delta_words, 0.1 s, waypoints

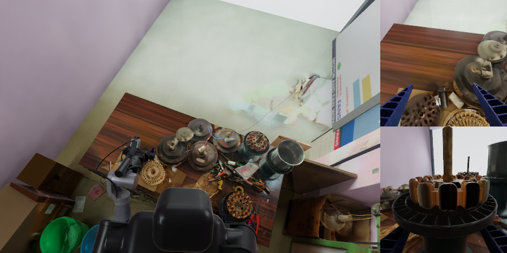R 259 1126 57, 0 -12 99, 100 0 0, 102. L -240 1057 389, 14 59 80, 98 1 -18, 103. Camera 1267, 2 90 44, 100 -2 0

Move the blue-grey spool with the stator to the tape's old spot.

R right 1 up 2 near 17 tipaway 1 ccw 1 open 1
